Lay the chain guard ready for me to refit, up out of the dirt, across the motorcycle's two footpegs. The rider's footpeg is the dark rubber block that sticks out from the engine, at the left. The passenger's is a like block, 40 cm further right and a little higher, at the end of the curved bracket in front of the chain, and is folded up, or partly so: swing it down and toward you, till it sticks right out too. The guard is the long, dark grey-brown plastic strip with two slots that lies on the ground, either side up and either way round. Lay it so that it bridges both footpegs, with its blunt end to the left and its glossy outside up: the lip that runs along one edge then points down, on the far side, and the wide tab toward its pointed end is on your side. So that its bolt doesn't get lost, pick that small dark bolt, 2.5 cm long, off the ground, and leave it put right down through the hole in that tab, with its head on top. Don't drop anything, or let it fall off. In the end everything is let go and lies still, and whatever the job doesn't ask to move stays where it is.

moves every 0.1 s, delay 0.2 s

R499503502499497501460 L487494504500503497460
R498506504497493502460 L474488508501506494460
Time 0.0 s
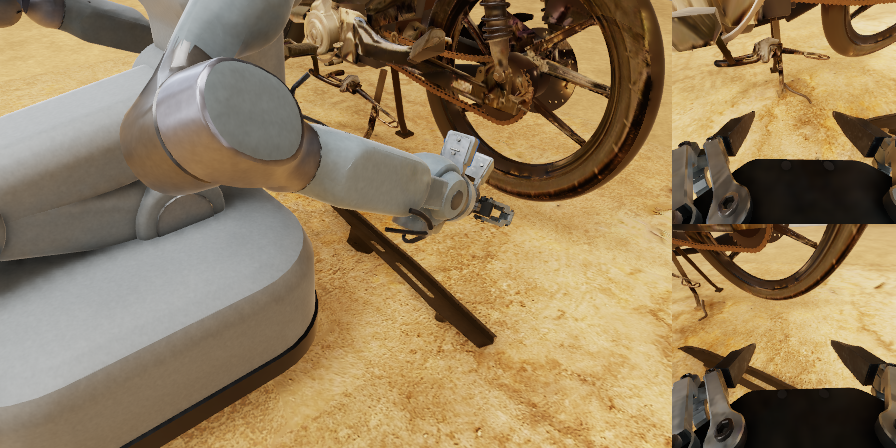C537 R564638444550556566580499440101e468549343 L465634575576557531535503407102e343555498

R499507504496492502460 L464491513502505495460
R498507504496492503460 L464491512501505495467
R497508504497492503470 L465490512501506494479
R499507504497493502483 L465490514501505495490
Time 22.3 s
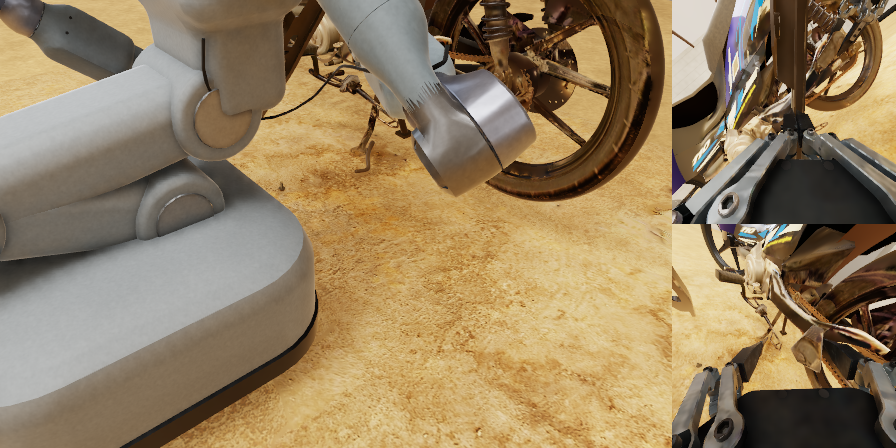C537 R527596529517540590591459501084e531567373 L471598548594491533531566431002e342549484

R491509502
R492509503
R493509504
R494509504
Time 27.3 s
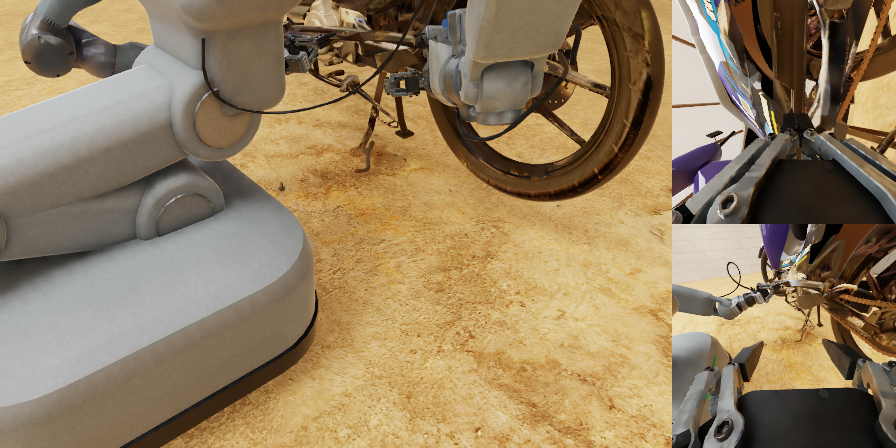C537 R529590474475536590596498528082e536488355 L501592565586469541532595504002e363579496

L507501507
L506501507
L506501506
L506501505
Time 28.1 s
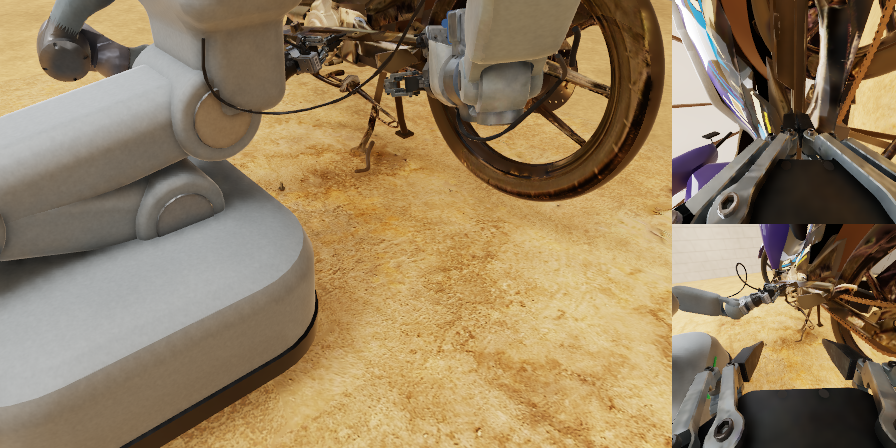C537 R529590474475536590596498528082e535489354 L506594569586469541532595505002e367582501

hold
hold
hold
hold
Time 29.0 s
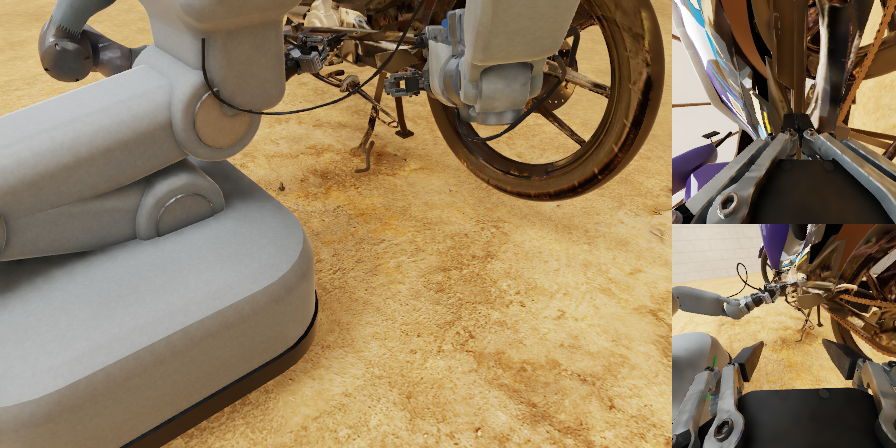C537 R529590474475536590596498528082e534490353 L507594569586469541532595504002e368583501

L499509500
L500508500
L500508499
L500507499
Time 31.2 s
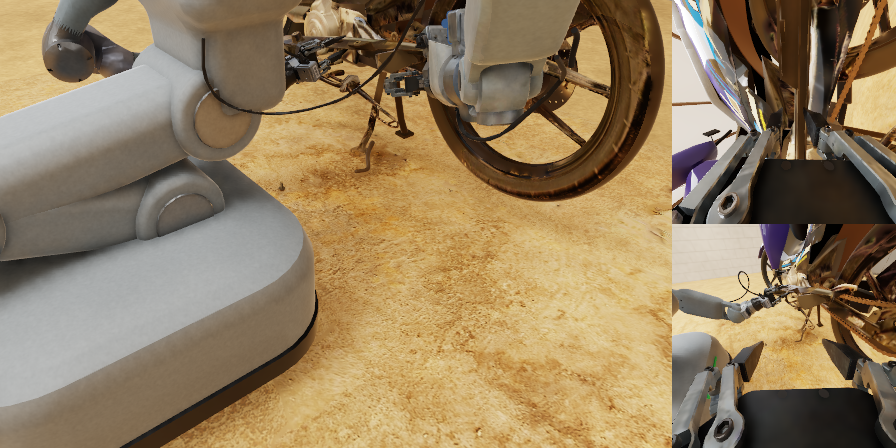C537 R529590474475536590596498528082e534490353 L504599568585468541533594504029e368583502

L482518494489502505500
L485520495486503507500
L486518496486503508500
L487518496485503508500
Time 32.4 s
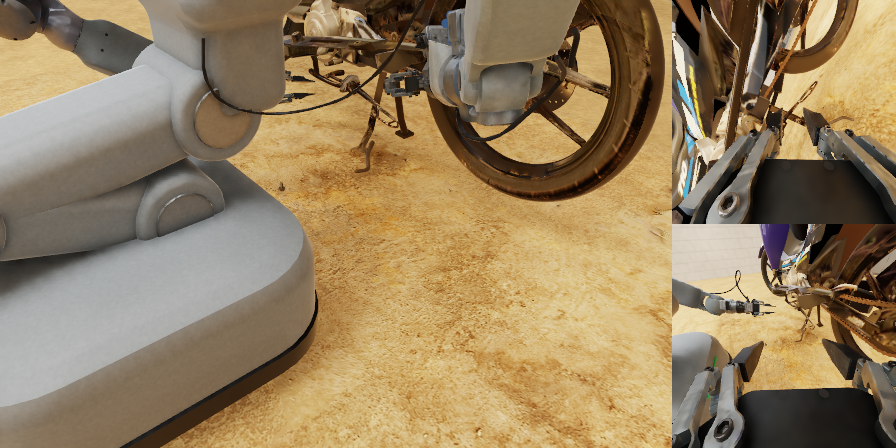C537 R529590474475536590596498528082e534490353 L485625561592517535503587450029e348563503

L484524496484503508500
L483524496485504508500e494486523
L482526497486504508500
L481528497486503508500
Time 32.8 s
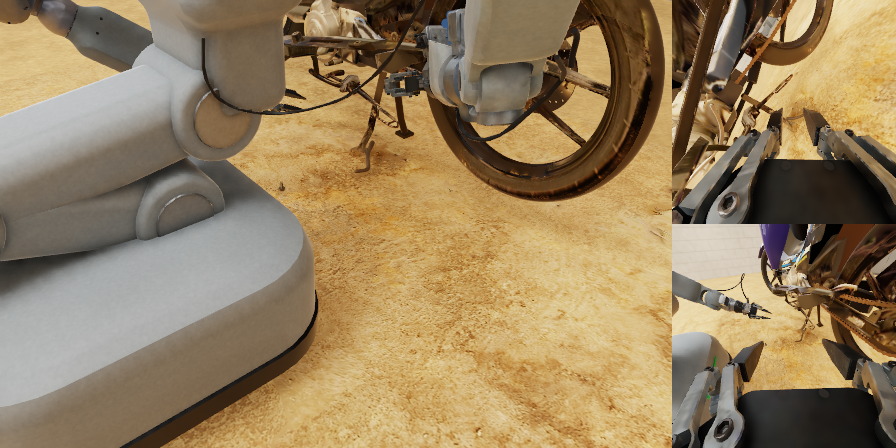C537 R529590474475536590596498528082e534490353 L478636559590537522489569429029e344557511

L481527497486503508500
L481527498487503508500
L481527499488503507500
L481528498487502507500
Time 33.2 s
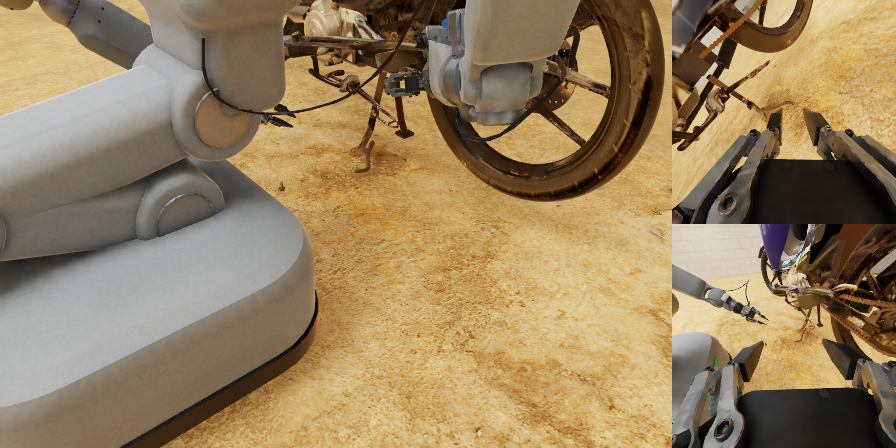C537 R529590474475536590596498528082e534490353 L471647557586550508478551417029e344553520

L479530498487502507500
L479531498487503507500
L485521500492502505500
L486520501493501505500
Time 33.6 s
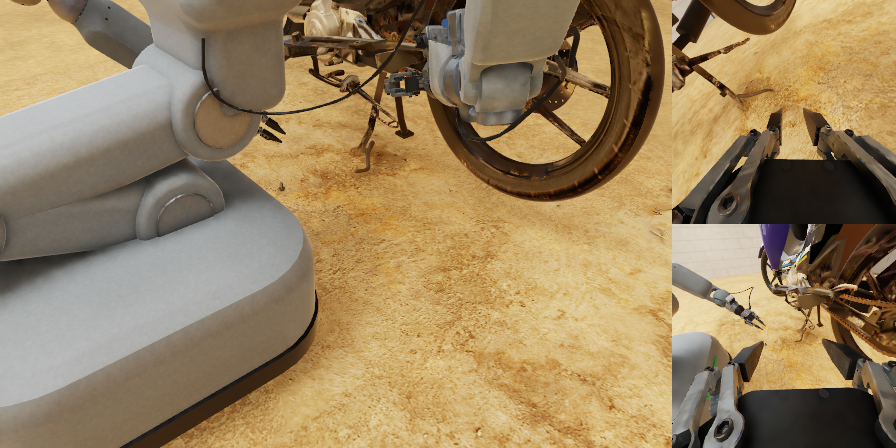C537 R529590474475536590596498528082e534490353 L463658556581559494470532410029e346553527

L483526496488502506500
L482526499489502506500
L485524501491501505500
L489523498492501504500
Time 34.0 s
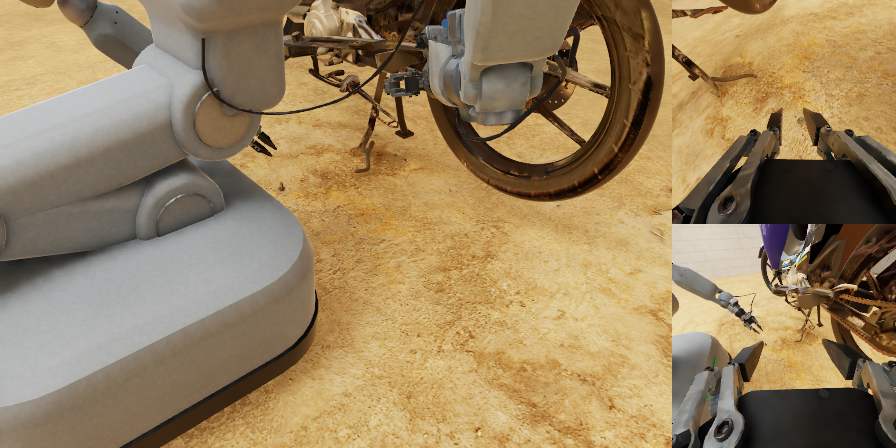C537 R529590474475536590596498528082e534490353 L457668555575563482465516408029e349556532

L491521499493501504500
L494515499495501503500
L500511499497500502500
L505509497
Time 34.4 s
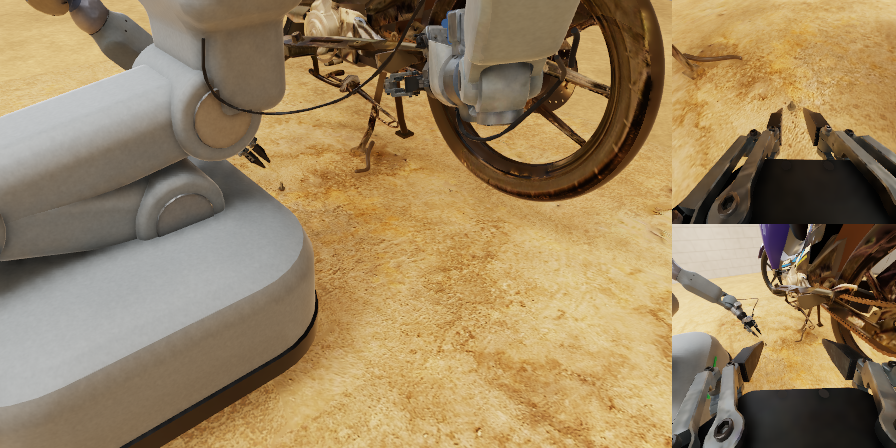C537 R529590474475536590596498528082e534490353 L453675554571565474462505408029e353560535

L506507496
L504506497
L504506497
L504507497
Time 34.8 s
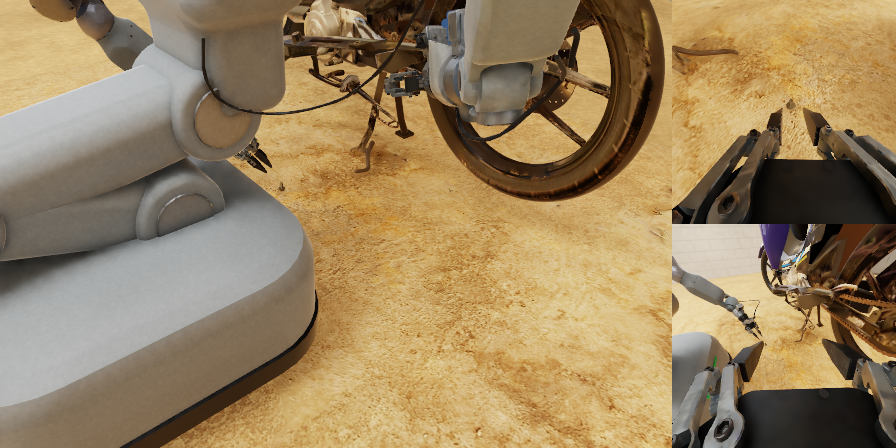C537 R529590474475536590596498528082e534490353 L454679553570566472462502408029e356563535

L504507497499500501500
L503504499
hold
hold
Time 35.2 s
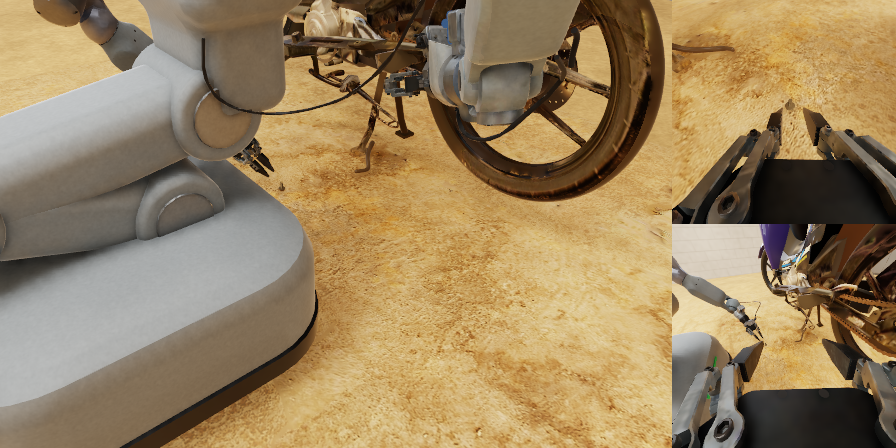C537 R529590474475536590596498528082e534490353 L455681553570566472462501408029e357565535

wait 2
L505506497
L509510495
L511510495
L508508498
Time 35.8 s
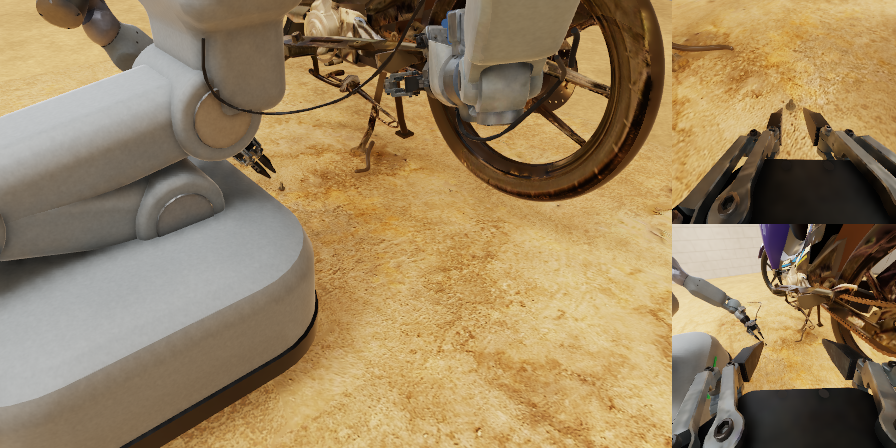C537 R529590474475536590596498528082e534490353 L457683552570566472462501408029e358567534

L507506499
L505505500
L505504499
L505504499
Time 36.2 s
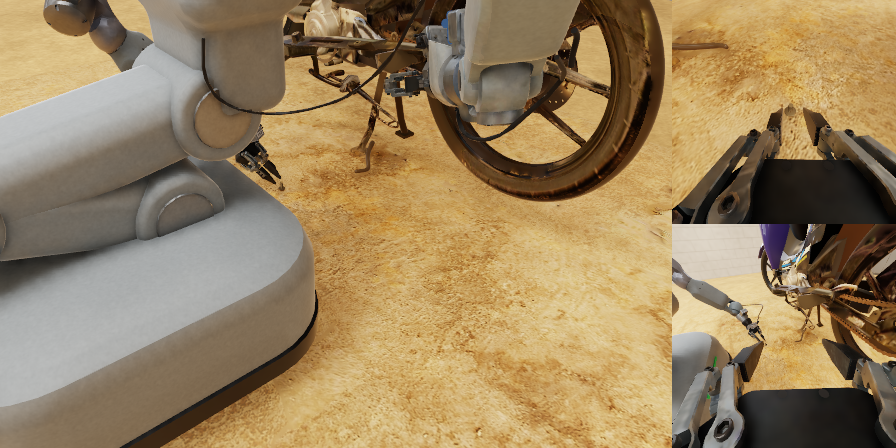C537 R529590474475536590596498528082e534490353 L460686550570566472462501408029e361570534

L506505498
L505505499
L503502500
hold
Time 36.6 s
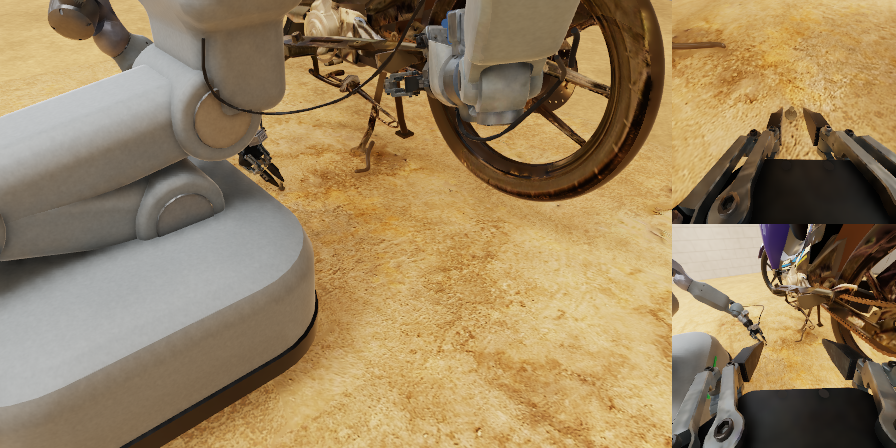C537 R529590474475536590596498528082e534490353 L462688550570566472462501408029e363572533

L500500501500500499494
L500500501500500499494
L500500500500500500488
L501499500500500500488
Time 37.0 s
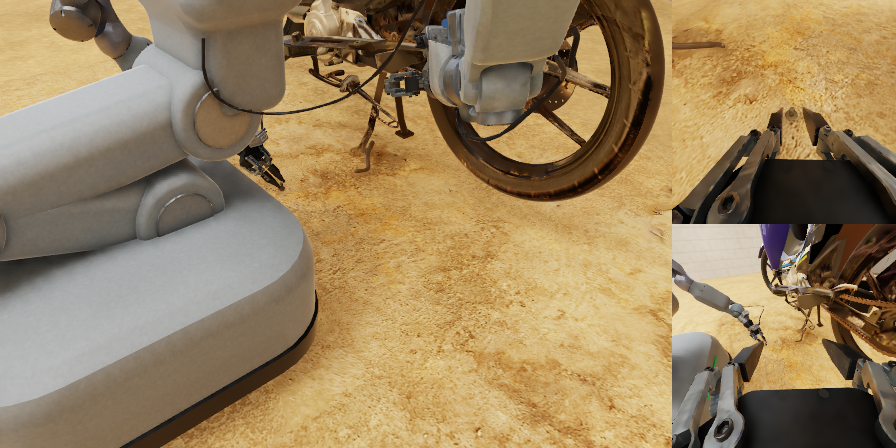C537 R529590474475536590596498528082e534490353 L462688550570566472462501408026e363572533

L501499500500500500488
L500500500500500500491
L500499500500500500493
L500499500500500500494
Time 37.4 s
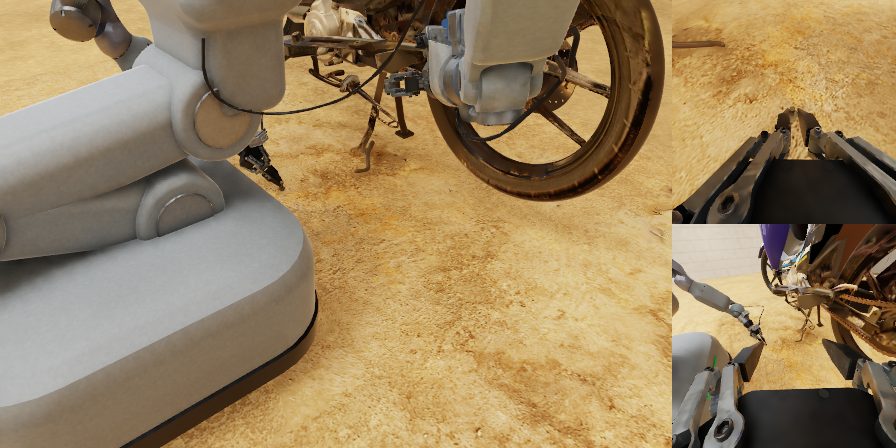C537 R529590474475536590596498528082e534490353 L462688550570566472462501408011e363572533

L500500500500500500495
L500500500500500500495
hold
hold
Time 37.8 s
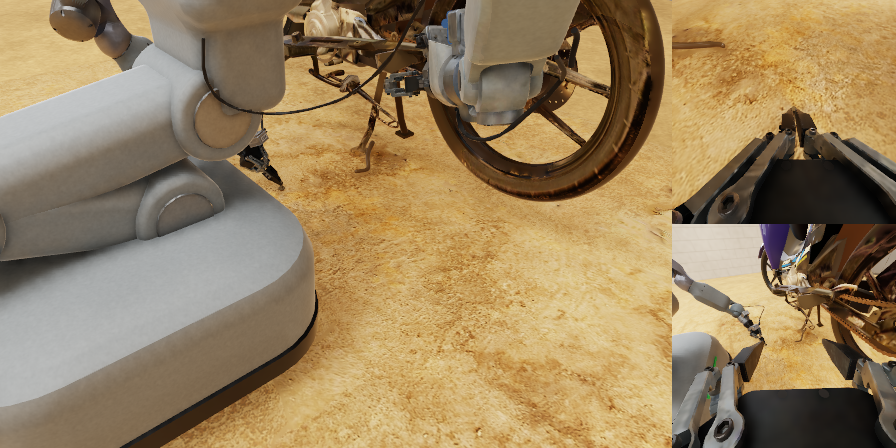C537 R529590474475536590596498528082e534490353 L462688550570566472462501408005e363572533

L500500500500500500504
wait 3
L491489504501500499500
L481478507502501499500
L483481507
R497504505498500507490 L499476497507504496500
R494509509496500514490 L510469489512507493500
R498506507497500510460 L508477489508506494500
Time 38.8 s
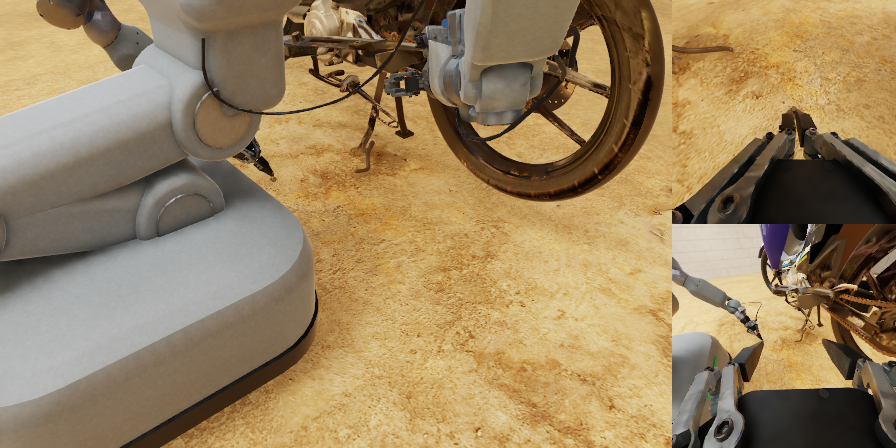C537 R528590474474536589596500528081e534491353 L457682552570566473461505408005e357566534

R499507507497500510460 L512477488509506494500
R496510509496500514470 L514474488513508493500
R498507507498500509489 L512479488508506494500
R499507507498501509500 L512479489509505494500
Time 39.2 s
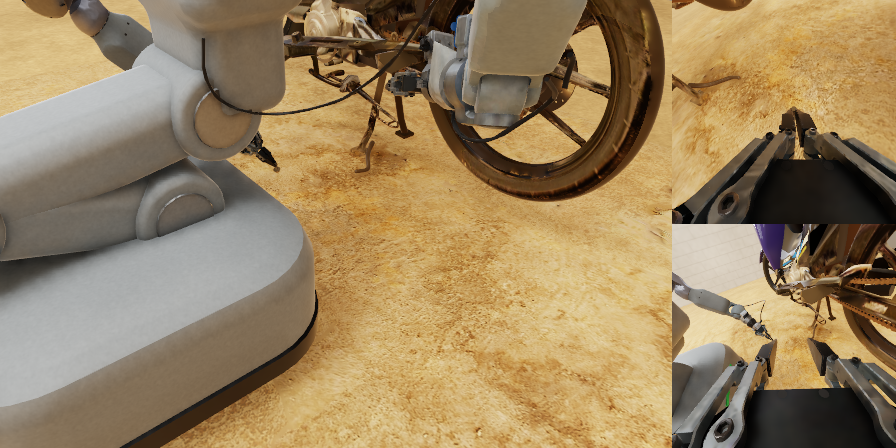C537 R526593477468536588595517528044e536498352 L459674549573564477455520413005e353561533

R496510509496501514500 L513475488513507493500
R498507507498500509500 L512479488508506495500
R500507508498500510500 L512479490508506495500
R497510510495500515500 L514474489513507493500
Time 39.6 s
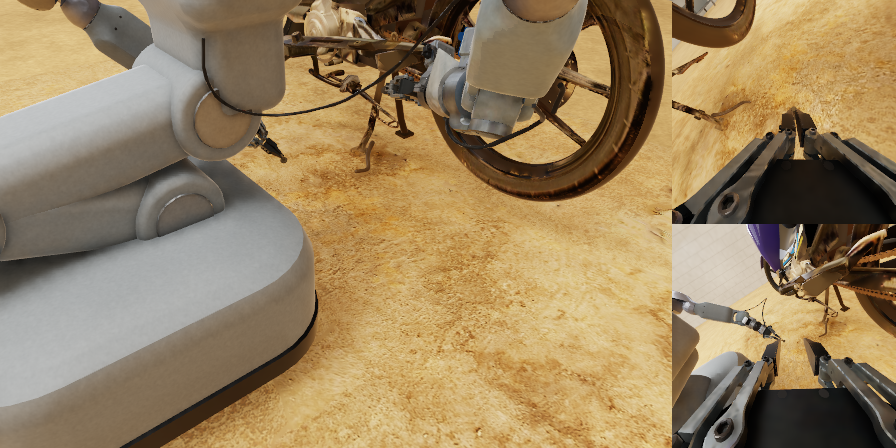C537 R523597480461533586589536527034e537509352 L465663544577560479449539423005e349556531

R499507508497501510500 L511480489509505495500
R500507508498501510500 L512479488508505494500
R496510509496500515500 L515474488513507492500
R499508507497500510500 L512480489508505494500
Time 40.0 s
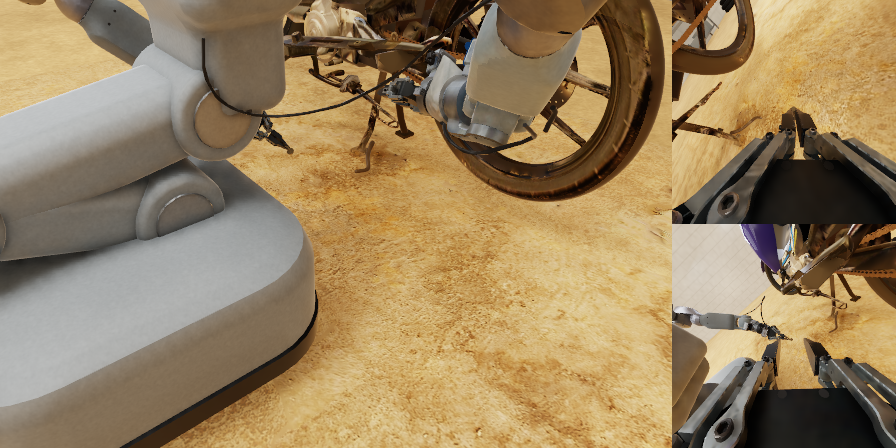C537 R521600483456530585582552525034e538519353 L469655540580557481446553434005e347553530

R500508507497501509500 L512480489508506493500
R496510509495501515500 L514476488512508491500
R494513511495500517500 L517472484512508489500e498496501
R496514510495500516500 L516473484512509488500e500497504
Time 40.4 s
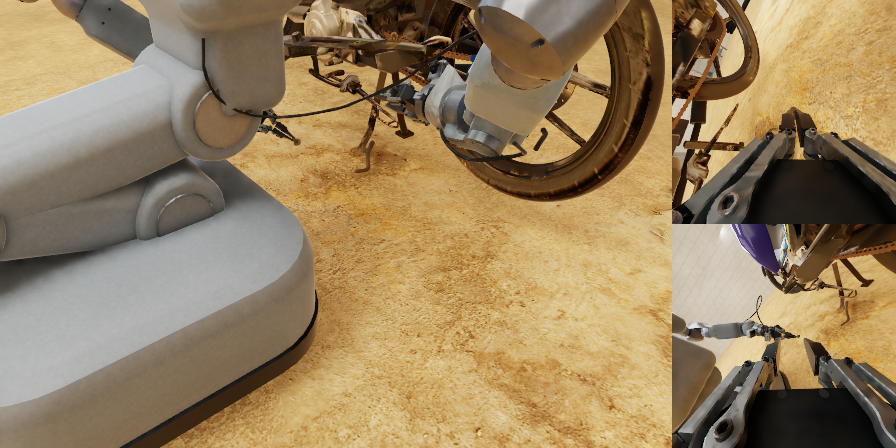C537 R519602486452526583573564522034e538527354 L473649537583553482447566447005e345552529

R497514510495500516500 L514477483511509488500
R497514509495500516500 L515478483510509488500
R497514509495500515500 L515479484509509487500
R497514509495500515500 L515479486508509486500e507505512
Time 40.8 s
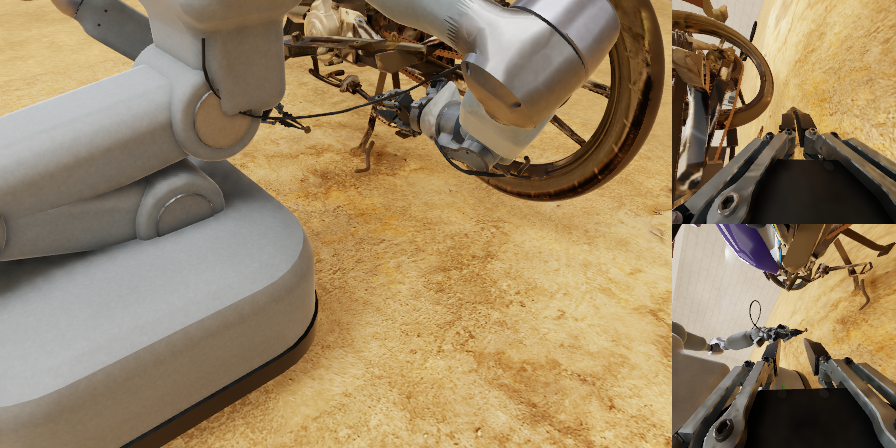C537 R515607491445519581554582518034e538540359 L480638531589542480454582466005e345551529

R496515510495500516500 L513484487508508487500e509506516
R496516510494499517500 L512487486508509487500
R495515511494499516500 L513487485506510486500
R495514513495500514500 L513488487506509485500
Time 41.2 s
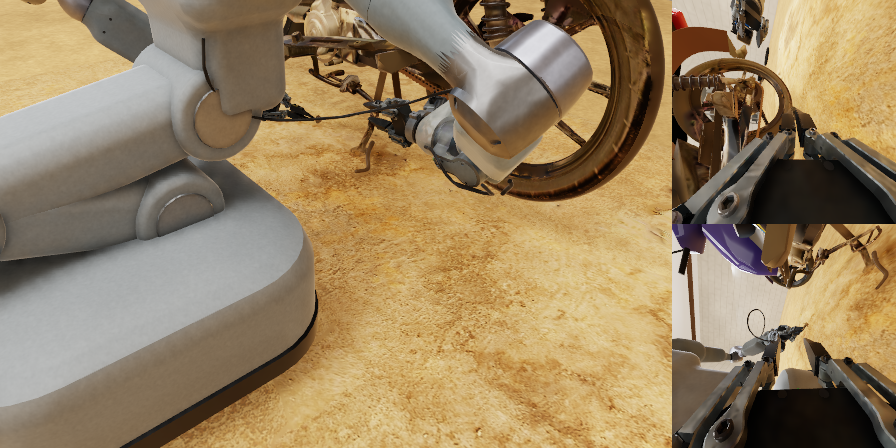C537 R512612495440510579530595511034e538552366 L486628524592524471470594485005e348554532

R492512513496500511500 L513488488507509485500e518515517
R491509514497500508500e508507517 L512489487506510485500e520513521
R491506514498500504500e512501515 L511490488506510486500
R490505512 L511492490505507489500
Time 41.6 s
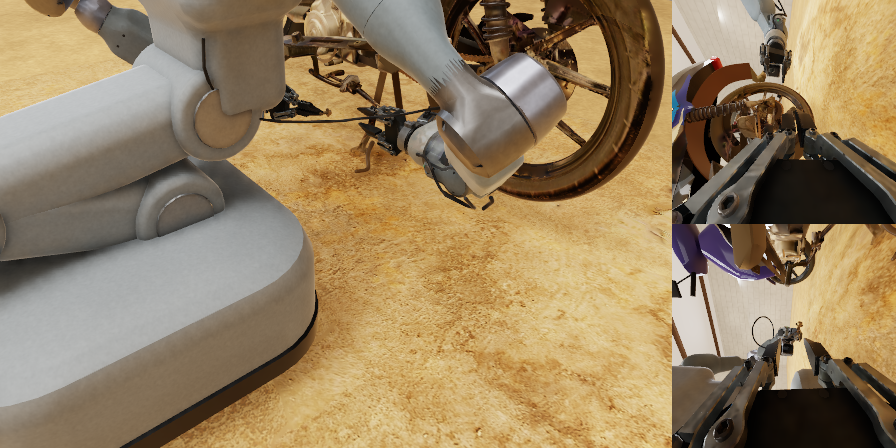C537 R509616500438503578511599505034e537560372 L491622517591506459492600496005e354561535

R491502510500500501500 L509493493504505491500
R493500509 L505497497503503495500e509502511
R495501508e509496508 L502501500e504497512
R496501507e512493508
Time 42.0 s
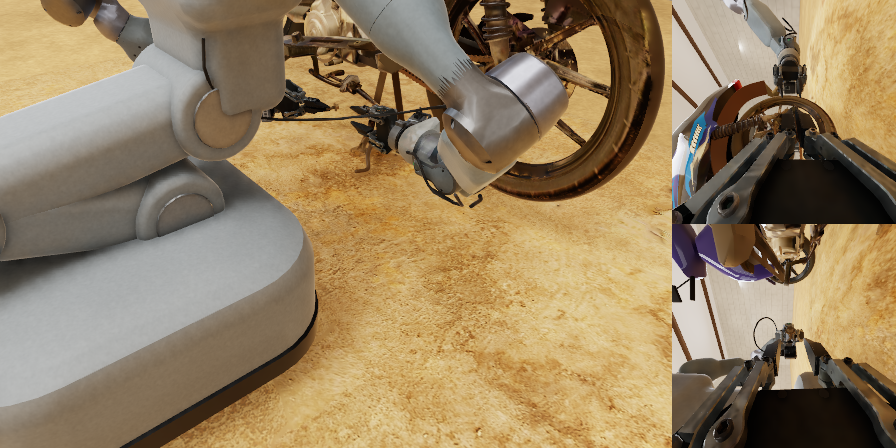C537 R505618505438502578508600504034e540561377 L495618513587495450507600503005e360566539

R495502505
R495501504
R495500506
R497500505e507496506 Le501496507
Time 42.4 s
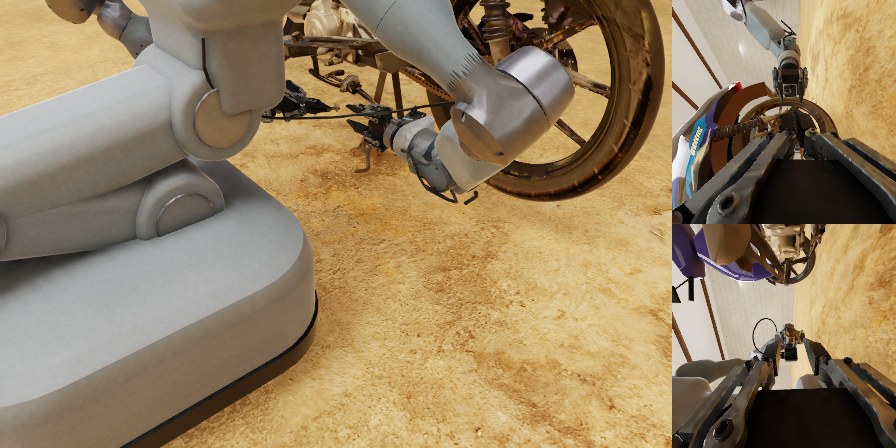C537 R503618508438502578508600504034e543561380 L495618513586496450507600504005e361565541

R499500503e508495505 Le501496507
hold
hold
hold
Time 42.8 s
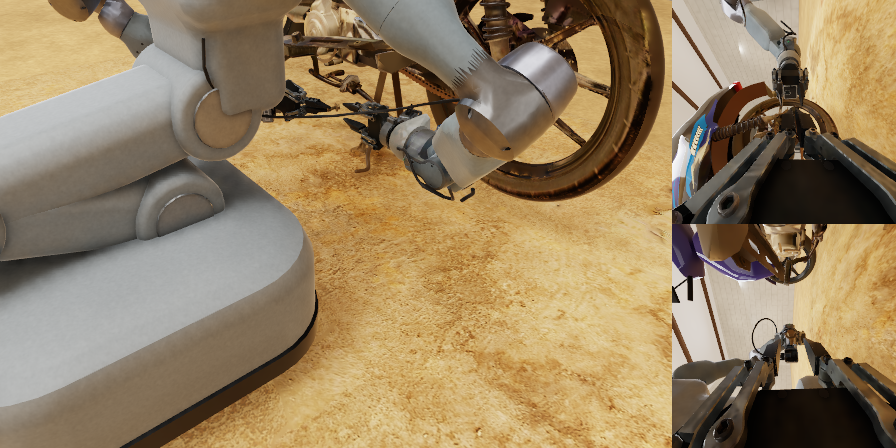C537 R501618510438502578508600505034e544560381 L495618513586496450508600504005e362565543

hold
hold
hold
hold
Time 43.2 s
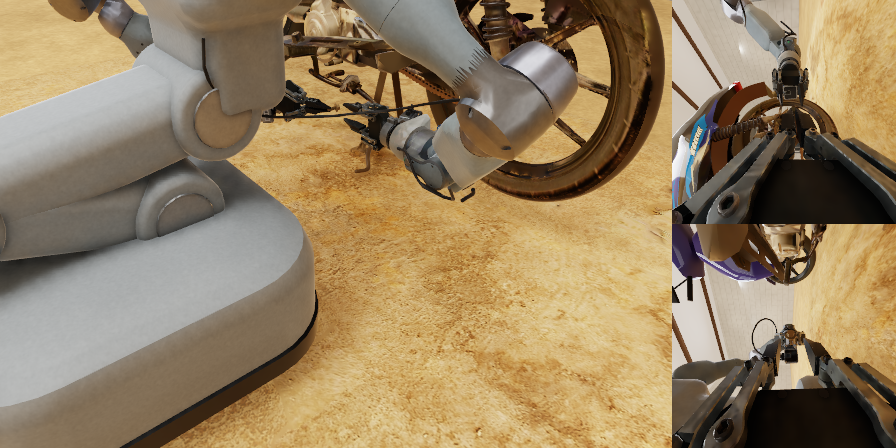C537 R502618510438502578508600504034e544560381 L495618513586496450507600504005e362565543

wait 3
R497500503
R493500507
R491499509
R492499508
R494500506e507497507
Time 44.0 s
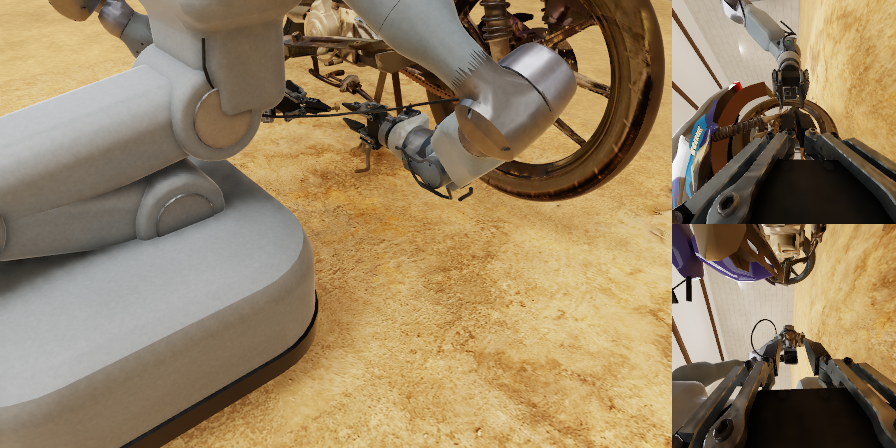C537 R501618511438502579508600504034e545561382 L495618513586496450508600504005e362565543

R494500506e508496508
R493500505
R493500505
R495499504
